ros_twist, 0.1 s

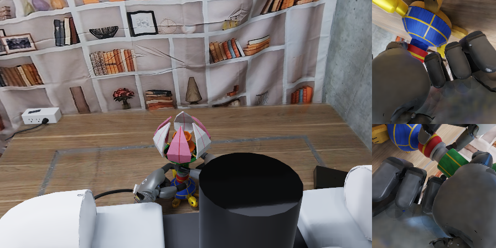R 499 11 136, 44 83 -36, -80 54 27, 64, tips -40 -136 230, -36 -209 230, -7 -148 128, 12 -151 122, 32 -151 116. L 500 13 69, 33 -80 -50, 93 38 1, 39, tips -44 145 232, -45 195 233, -12 147 136, 10 150 133, 29 151 125. Camera -204 71 813, 80 -8 -59, -10 -99 0

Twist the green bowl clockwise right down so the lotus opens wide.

right_twist: {linear: {x: 0.012, y: -0.015, z: 0.006}, angular: {x: -0.02, y: -0.02, z: 0.03}}
right_gripper: {position: 0.066}
right_thumb: {thumb_x: 0.000, thumb_y: 0.000, thumb_z: 0.000}
right_index: {index_x: 0.000, index_y: 0.000, index_z: 0.000}
right_middle: {middle_x: 0.000, middle_y: 0.000, middle_z: 0.000}
right_ring: {ring_x: 0.000, ring_y: 0.000, ring_z: 0.000}
right_little: {little_x: 0.000, little_y: 0.000, little_z: 0.000}
left_twist: {linear: {x: 0.000, y: 0.000, z: 0.000}, angular: {x: 0.00, y: 0.00, z: 0.00}}
left_gripper: {position: 0.000}
left_thumb: {thumb_x: 0.000, thumb_y: 0.000, thumb_z: 0.000}
left_index: {index_x: 0.000, index_y: 0.000, index_z: 0.000}
left_middle: {middle_x: 0.000, middle_y: 0.000, middle_z: 0.000}
left_ring: {ring_x: 0.000, ring_y: 0.000, ring_z: 0.000}
left_little: {little_x: 0.000, little_y: 0.000, little_z: 0.000}
